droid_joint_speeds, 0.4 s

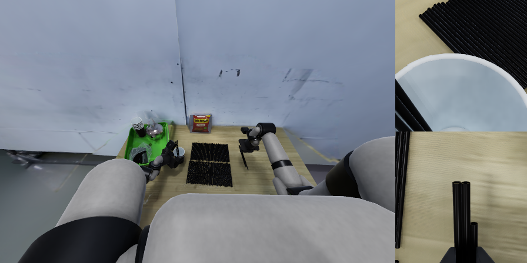R joints -3 13 -2 -101 18 85 -3, 510 -200 79, 23 14 -96, 10 -99 -12, 10. L joints 22 37 -2 -110 9 10 -34, 483 176 68, 64 -58 -49, -67 -74 1, 65. Torso joints 696. Base. Camera 65 61 699, 69 1 -72, 2 -100 0

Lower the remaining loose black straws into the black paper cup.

[0.22, 0.15, -0.01, -0.62, 0.26, -0.09, -0.25, 0.90, 0.00, 0.00, 0.00, 0.00, 0.00, 0.00, 0.00, 0.28, 0.000, 0.000, 0.000, 0.000]
